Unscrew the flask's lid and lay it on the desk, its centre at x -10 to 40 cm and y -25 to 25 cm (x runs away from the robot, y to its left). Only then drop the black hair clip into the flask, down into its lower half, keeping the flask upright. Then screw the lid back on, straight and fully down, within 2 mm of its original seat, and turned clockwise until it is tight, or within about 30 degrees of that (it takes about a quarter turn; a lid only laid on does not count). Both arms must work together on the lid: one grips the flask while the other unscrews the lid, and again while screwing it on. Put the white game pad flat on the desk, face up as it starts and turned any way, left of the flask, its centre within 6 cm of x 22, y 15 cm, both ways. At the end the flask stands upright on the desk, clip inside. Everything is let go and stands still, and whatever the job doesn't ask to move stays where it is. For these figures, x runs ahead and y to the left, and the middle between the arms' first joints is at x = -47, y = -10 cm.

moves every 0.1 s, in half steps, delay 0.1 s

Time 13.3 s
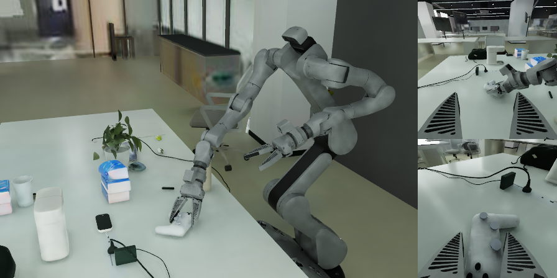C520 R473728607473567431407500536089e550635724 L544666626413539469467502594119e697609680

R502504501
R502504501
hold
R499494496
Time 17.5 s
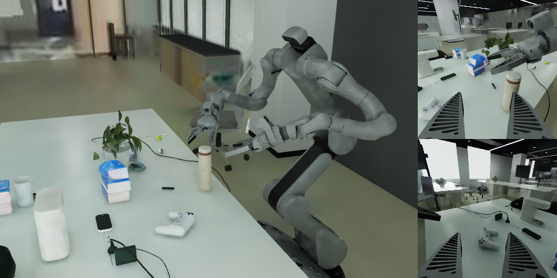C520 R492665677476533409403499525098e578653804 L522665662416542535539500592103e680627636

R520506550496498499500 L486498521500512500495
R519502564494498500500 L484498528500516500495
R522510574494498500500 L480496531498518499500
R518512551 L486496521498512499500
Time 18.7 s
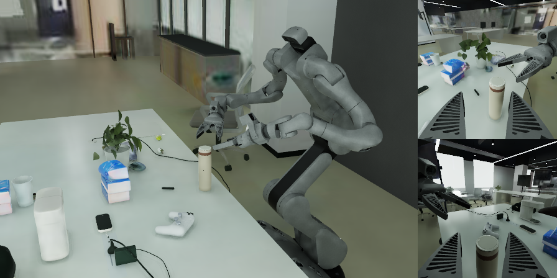C520 R500671707479524405402499521098e600645815 L514665677429543556562500579098e659633619

R507544541 L483500517498512499500
R508558543 L482502527500514500500
R508568550 L480502527500516500500
R507548532 L485498518499510502500
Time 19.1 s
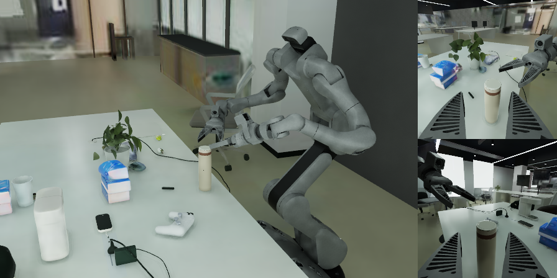C520 R502679716479523405402499522098e603645814 L511666682435544562569499573098e651633615

R505554521 L481498517499510502500
R505570517500500500500 L480506527500514500500e449496475
R498572516 L477506523497516501500
R496550511 L482500515497512501500
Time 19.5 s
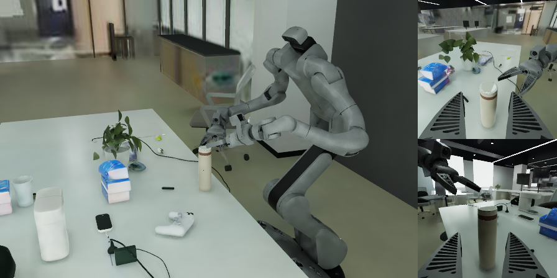C520 R503692720479523405402500522098e603647811 L508667688442544569576499565098e642633611

R495538496e480508497 L483502511499510502500
R495534485499498502500e476508496 L485508512499508502500
R481530489 L486508510499506502500
R476522491 L488506509499506502500
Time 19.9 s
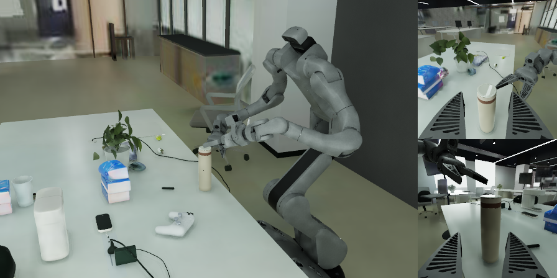C520 R505699718481522404402500520098e601649809 L506669691446544572580499560098e635633608

R481520493 L491506507497506501500
R485518495 L492504505
R484514496499504502500 L492502504500504500500
R484514496 L495504502
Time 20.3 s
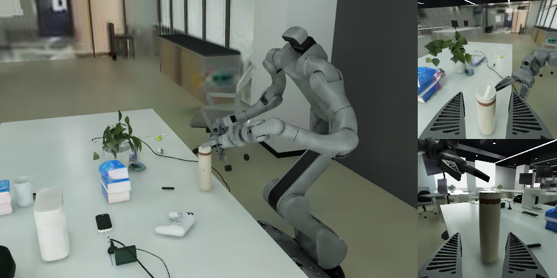C520 R504702716481521404402500520098e598651807 L505670692448544573582500558098e632633608

R486512497e488500504 L493502502
R489512496e487498506 L496502505499502502500
R482510502 L494502504499504502500
R482506502 L497502503
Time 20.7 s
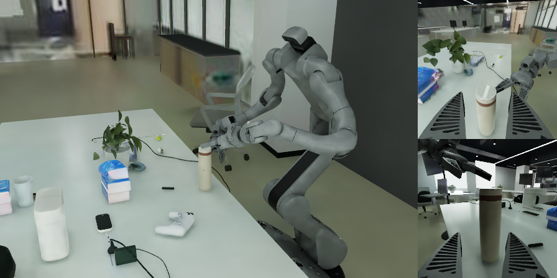C520 R504704715481521404402500519098e597651807 L504671693449544574583500556098e630634608

R484504503
R486502503
R486502503
R486502503
R486502503
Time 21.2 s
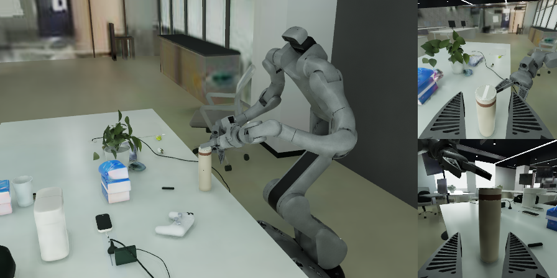C520 R503704715481521404402500520098e597651806 L504671693450544575583500556098e629634608

R491502501
R496502501
hold
hold
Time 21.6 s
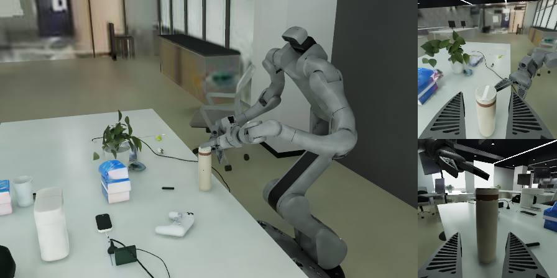C520 R502704715479521405402500521098e597651806 L504671693450544575583500556098e629634608

hold
R495506485 L494508506
R491510471 L489516513
R483512453 L480522520
R481514446 L475524523
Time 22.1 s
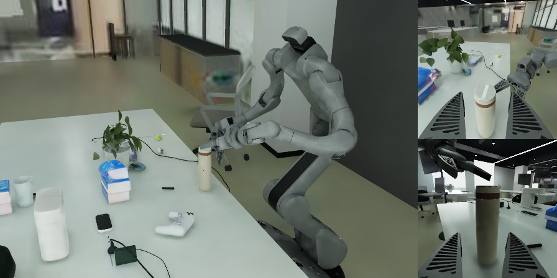C520 R501706711479522405402499521098e595652804 L503673696450544575583500555098e628635609

R480512450 L475522521
R483510460 L479516516
R484508469 L483514513
R488506474 L483512511
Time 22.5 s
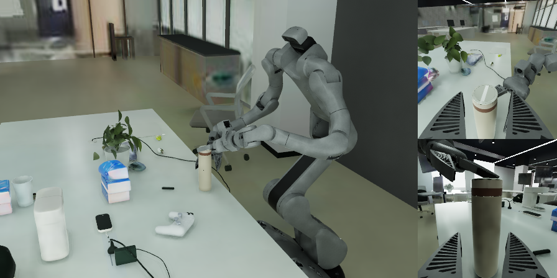C520 R498708702479521405402499521098e592655799 L499678700450544575583500555098e624638611

R490506480 L487510508
R493506483 L487506506
R494506487 L490506505
R495504490 L492504504
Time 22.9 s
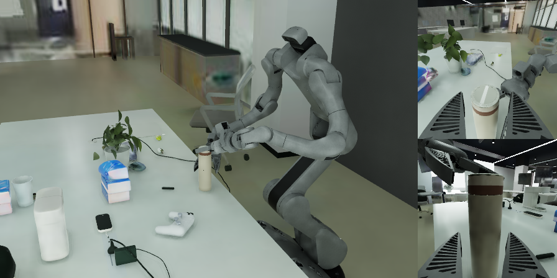C520 R497709698479521405402499521098e591656797 L497680702450544575583500555098e622639612

R495504490 L493504502
R495504490 L493506502
R495504490 L492506504
R496504492 L493504502
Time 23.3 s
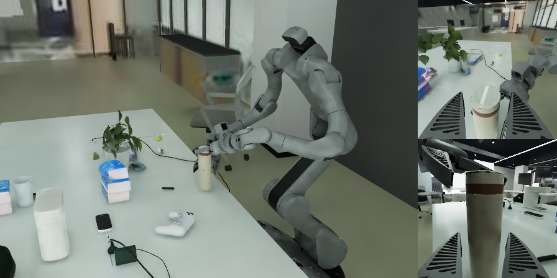C520 R496710696479521405402499521098e590657795 L496682703450544575583500555098e621640612

R498504495500500500460 L494500500500498500460
R498504499500500500460 L496500499500498500460
R500500500500500500460 L499500497498500499460
R500500500498500499460 L501500498498500499460
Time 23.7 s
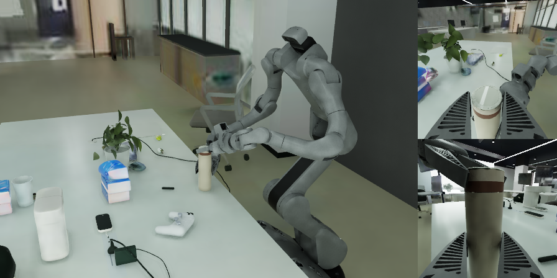C520 R496710695479521405402499521072e589657795 L496682703450544575583500556069e620640613

R500500500498500499460 L501500498500500500460
R500500500500500500460 L500500500500500500460
hold
hold
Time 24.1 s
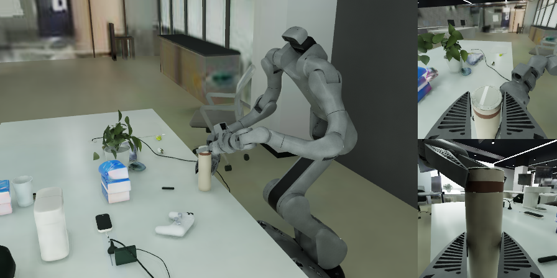C520 R496710695479521404402499521072e589657794 L496682703450544574583500556069e620640613

hold
hold
R500500500500502500490 L500500500500496500490
R499500502500506500490 L500500500500492500490
R497500501500512500490 L500502500500486500490
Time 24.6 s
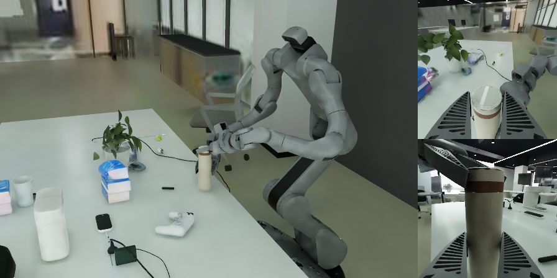C520 R496710695478521405403499522072e591657795 L496682703448544573582500558069e622641614

R497500501500516500490 L498502499501480498490
R497500501500522500490 L501502498501474498490
R499500502498526499490 L501502498500470500490
R499502502499528497490 L502502501500468500490
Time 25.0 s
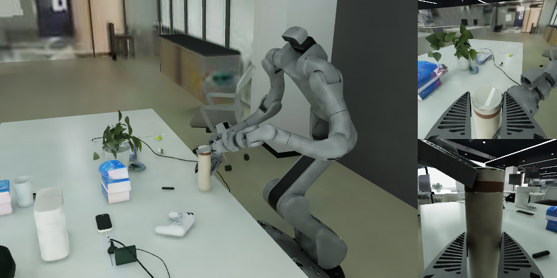C520 R495710695465521409407499536072e599656794 L495681703437544564571500570069e628644618

R499502502501528498490 L502502501503468499490
R499500504500528500490 L500500500503466499490
R501502504498528499490 L502502501500466500490
R501500503498530499490 L503500499500468500490
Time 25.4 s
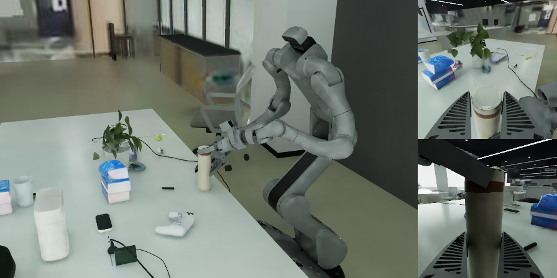C520 R494710696450521416414498550072e610654791 L494682702425544550555500583069e635649627

R499500502498530499490 L501500496503468499490
R499500502499528497490 L501500496503466499490
R499500502499528497490 L501500496500466500490
R501500504498526499490 L501500498500468500490
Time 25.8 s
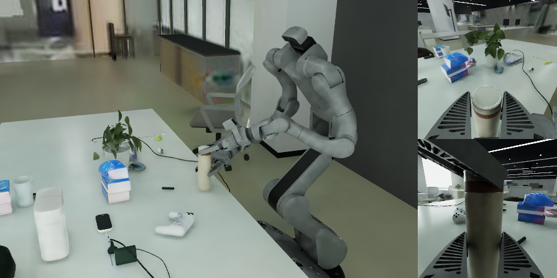C520 R493710696435521427425499566072e620651785 L494682702416544531535501594069e641654640

R499500504498526499490 L501500498503470499490
R499500502500520500490 L501500496503478499490
R502500501500514500490 L501504496501484498490
R502500501498508499490 L503488499501492498490
